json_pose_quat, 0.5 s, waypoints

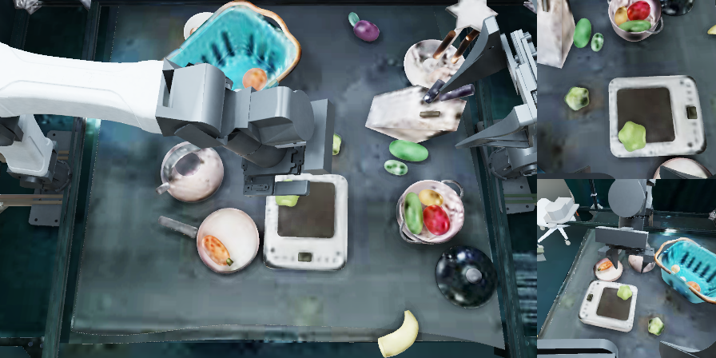R -27 -215 332, -10 82 -56, 99 11 -2, 74. L -42 15 173, -5 -52 -86, -99 12 -2, 73. Camera -233 30 801, 27 -1 -96, -3 -100 0
{"right": {"position": [-0.027, -0.215, 0.332], "rotation": [0.355, -0.591, -0.656, -0.308], "gripper": 0.074}, "left": {"position": [-0.042, 0.015, 0.173], "rotation": [0.195, 0.636, -0.723, 0.185], "gripper": 0.073}}

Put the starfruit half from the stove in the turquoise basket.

{"right": {"position": [-0.027, -0.213, 0.296], "rotation": [0.305, -0.614, -0.679, -0.262]}, "left": {"position": [-0.048, 0.022, 0.131], "rotation": [0.153, 0.638, -0.743, 0.134]}}
